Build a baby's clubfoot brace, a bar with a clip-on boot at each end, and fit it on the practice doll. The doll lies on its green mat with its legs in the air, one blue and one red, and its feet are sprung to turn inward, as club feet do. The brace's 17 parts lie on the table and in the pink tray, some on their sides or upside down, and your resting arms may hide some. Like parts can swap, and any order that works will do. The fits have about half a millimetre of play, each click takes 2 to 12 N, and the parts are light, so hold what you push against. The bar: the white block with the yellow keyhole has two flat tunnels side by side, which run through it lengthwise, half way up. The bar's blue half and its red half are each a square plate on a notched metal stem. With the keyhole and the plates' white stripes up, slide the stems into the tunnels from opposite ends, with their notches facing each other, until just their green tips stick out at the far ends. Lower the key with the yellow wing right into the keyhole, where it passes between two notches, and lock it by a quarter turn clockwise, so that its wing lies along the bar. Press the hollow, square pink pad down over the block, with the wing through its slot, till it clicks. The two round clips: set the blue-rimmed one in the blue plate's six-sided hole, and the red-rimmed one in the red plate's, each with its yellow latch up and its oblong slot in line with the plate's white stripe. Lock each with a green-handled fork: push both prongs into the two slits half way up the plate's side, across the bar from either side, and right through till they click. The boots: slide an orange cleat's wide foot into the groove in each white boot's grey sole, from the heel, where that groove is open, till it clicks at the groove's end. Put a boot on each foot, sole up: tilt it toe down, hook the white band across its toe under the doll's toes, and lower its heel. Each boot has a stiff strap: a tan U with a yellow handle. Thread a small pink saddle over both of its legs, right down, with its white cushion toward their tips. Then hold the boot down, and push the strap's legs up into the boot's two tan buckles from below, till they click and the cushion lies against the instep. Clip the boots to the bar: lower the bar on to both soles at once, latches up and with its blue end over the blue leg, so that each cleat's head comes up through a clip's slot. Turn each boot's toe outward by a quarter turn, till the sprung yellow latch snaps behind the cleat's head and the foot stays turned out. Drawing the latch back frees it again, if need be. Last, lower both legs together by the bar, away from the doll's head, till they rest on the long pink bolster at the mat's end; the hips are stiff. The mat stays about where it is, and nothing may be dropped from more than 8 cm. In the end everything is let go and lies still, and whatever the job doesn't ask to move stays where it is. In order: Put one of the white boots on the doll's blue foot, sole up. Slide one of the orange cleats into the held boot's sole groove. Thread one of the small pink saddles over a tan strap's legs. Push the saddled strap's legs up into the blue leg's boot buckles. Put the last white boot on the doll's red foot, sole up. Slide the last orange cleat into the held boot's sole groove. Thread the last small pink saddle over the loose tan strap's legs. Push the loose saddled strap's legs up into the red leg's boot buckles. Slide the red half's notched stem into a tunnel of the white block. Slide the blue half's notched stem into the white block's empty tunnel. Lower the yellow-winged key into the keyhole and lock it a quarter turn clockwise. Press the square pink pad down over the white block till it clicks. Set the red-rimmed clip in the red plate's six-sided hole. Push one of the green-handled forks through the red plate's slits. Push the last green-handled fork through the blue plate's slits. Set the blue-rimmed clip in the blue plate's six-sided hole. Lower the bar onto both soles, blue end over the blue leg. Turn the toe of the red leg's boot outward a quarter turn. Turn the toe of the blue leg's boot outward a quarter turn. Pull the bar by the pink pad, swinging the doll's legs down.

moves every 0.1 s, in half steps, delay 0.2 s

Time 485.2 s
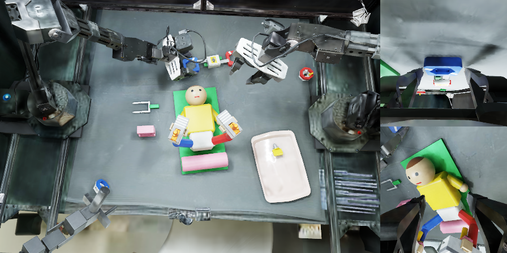C574 R536684339466594503588533465048 L507725371576562517479499598070

R513482456514458501500 L493508484502504488500
R512488458514458501500 L495508479503506497500
R510490457513458499500 L496510477502506501500
R510492457513460499500 L496510477504508501500
